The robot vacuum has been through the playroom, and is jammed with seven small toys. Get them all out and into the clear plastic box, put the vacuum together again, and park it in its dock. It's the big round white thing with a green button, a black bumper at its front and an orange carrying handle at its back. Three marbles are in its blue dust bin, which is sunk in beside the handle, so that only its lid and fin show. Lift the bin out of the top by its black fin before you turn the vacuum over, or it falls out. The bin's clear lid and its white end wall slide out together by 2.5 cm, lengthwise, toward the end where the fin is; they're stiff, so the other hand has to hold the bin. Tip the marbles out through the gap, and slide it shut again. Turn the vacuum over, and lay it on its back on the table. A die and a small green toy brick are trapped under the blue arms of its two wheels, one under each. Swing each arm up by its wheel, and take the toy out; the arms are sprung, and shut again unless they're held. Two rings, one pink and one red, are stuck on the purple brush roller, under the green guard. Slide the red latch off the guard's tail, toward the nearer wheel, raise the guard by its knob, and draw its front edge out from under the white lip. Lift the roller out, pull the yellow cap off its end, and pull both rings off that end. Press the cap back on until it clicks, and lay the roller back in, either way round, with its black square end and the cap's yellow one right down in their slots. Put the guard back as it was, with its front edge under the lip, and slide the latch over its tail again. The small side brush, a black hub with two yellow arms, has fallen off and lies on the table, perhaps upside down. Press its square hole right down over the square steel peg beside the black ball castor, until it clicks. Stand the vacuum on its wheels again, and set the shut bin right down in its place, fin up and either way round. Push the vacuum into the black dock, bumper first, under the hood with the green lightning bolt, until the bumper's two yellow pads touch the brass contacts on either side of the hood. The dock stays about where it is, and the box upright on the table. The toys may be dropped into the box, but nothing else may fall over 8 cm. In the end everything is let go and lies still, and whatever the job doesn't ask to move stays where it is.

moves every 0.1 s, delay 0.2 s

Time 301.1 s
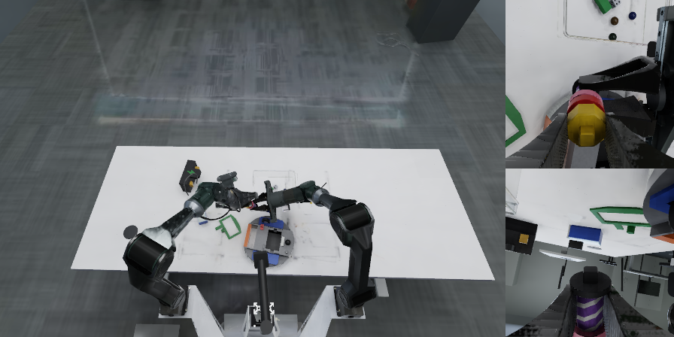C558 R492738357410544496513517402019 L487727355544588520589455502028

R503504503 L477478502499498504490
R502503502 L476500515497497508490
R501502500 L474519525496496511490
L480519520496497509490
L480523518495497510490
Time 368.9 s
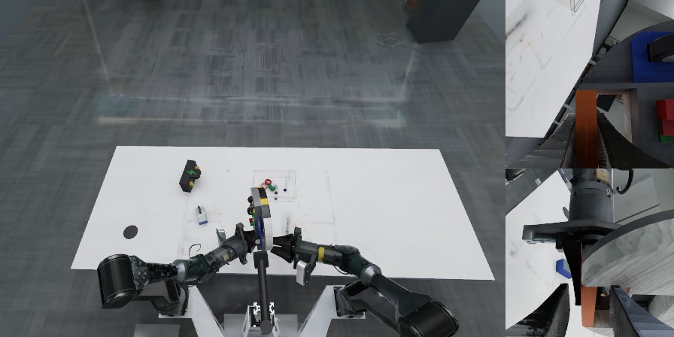C558 R507712312405518526497412548030 L499720325578528556496413550013

R486501505 L506495496502503499490
R486499503 L509492494503504499490
R489498501 L511491493504505498490
R492501502 L506494496503503499490
R492502503 L501497499
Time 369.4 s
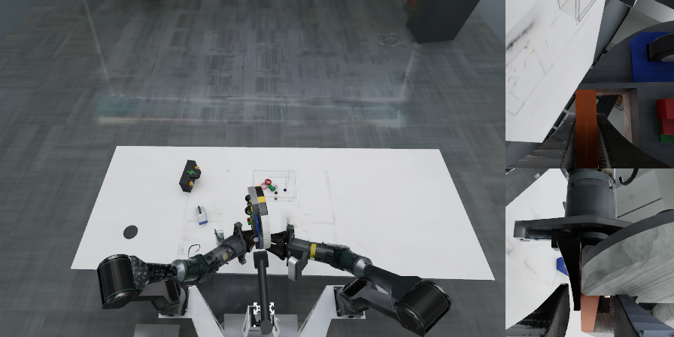C558 R503714314406519527496413549030 L499720325578528555496414551013

R491502504
R494502505
R497502504
R498502503
R499503503
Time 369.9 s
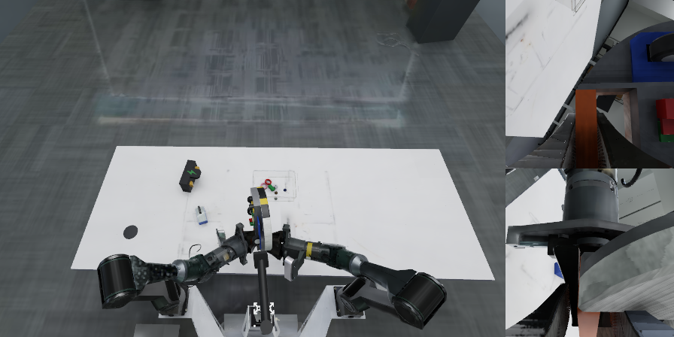C558 R500714315405519526496413549030 L500720324579527555496413549013

R499503503
R499502502
R500502502
R500502502
hold
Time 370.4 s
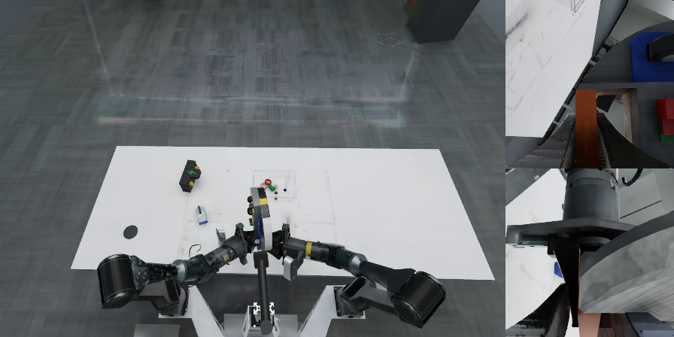C558 R500714315406519526496413549030 L500720324579527555496413549013

hold
R500500500499500500470
R500500500499500500470
R500500500499500500484
R500500500499500500488
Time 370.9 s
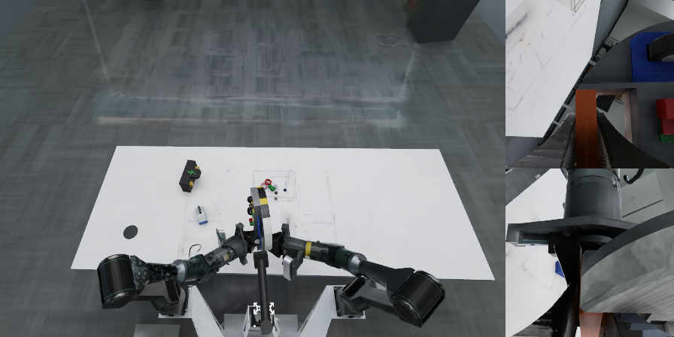C558 R500715315406520526496413549013 L500720324579527555496413549013

R500500499500500500488
R500500500500500500488
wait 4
L500501500500500500518
L500501500500500500518
L500501500500500500514
R500497498 L500503499
R500497498 L500503499
